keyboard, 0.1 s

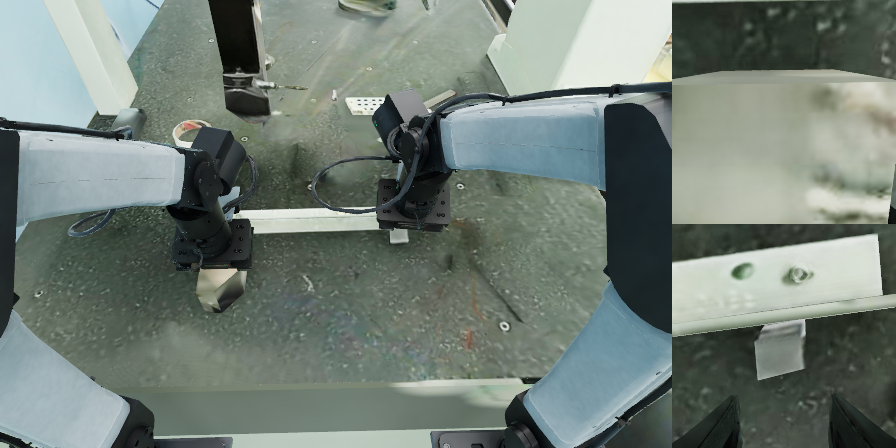R 116 500 417, 2 95 31, 100 1 -7, 44. L -170 532 358, -3 98 19, 100 2 5, 57. Camera 569, 1 77 64, 100 -1 0

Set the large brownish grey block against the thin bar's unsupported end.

L> x41
